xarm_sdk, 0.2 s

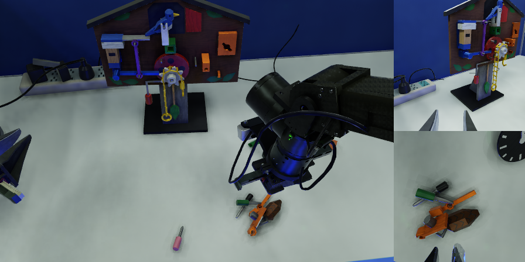R 294 -141 97, 16 5 -99, 31 -95 0, 11. L 363 272 187, 79 -60 9, -60 -80 -1, 20. Camera -43 22 618, 68 -6 -73, -9 -100 0
right.set_servo_cartesian([294.0, -141.2, 96.5, -180.0, -9.8, 17.8])
right.set_gripper_position(108)
left.set_servo_cartesian([362.5, 271.7, 187.1, -5.0, -85.0, 147.8])
left.set_gripper_position(197)

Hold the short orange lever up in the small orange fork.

right.set_servo_cartesian([295.8, -142.1, 94.8, -179.3, -9.5, 14.5])
right.set_gripper_position(99)
left.set_servo_cartesian([362.5, 271.6, 187.1, -5.3, -85.0, 148.1])
left.set_gripper_position(184)
